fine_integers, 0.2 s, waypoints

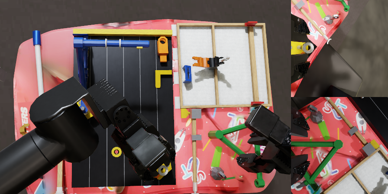R 277 -315 72, 1 19 -98, 80 -59 -10, 37. L 240 -86 114, -54 -46 -71, -64 77 -1, 24. Camera 301 7 858, 14 -8 -99, -1 -100 8
27686,-31467,7208,-26581,-13405,-1430,3685,24028,-8560,11388,8088,-22433,3494,2359

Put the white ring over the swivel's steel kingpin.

27677,-31482,7217,-26579,-13408,-1434,3628,24117,-8485,11184,8101,-22435,3470,844
